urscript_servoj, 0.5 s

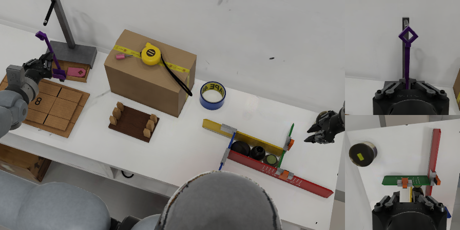R joints 46 57 -119 84 -114 9 41, 522 -193 166, 3 33 -94, -100 7 0, 29. L joints -3 2 89 -81 -98 -22 2, 517 657 176, 90 15 -41, 16 -99 0, 10. Camera -80 18 1300, 42 15 -90, 34 -94 0
servoj([0.8016, 0.9996, -2.0799, 1.4631, -1.9902, 0.1538, 0.7146]) # right
rq_move(181) # right
servoj([-0.0581, 0.0375, 1.5488, -1.4214, -1.7115, -0.3783, 0.0359]) # left
rq_move(231) # left

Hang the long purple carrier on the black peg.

rq_move(180) # right
servoj([-0.0719, 0.0140, 1.5344, -1.3892, -1.7202, -0.3389, 0.0434]) # left
rq_move(248) # left
